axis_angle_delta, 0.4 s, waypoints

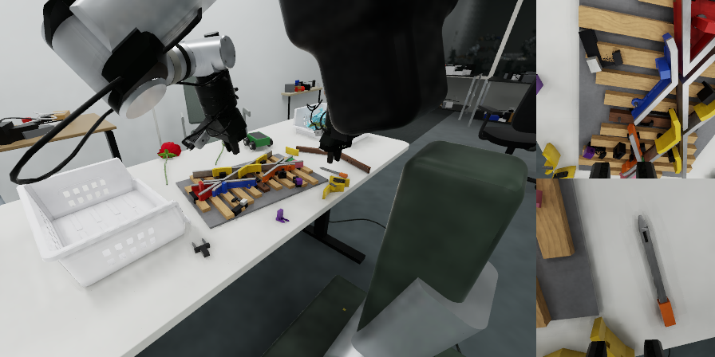R 122 -239 78, 3 -3 -100, -25 -97 3, 27. L 240 117 190, 0 -25 -97, 100 0 0, 19. Camera -295 509 447, 62 -62 -48, -70 -71 0

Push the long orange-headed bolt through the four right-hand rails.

right position: -3.5 -4.3 -2.1; rotation: 0.11 0.17 0.98 16.6; gripper: 2.8
left position: 0.0 0.0 0.0; rotation: -0.32 0.76 0.57 0.1; gripper: 2.0
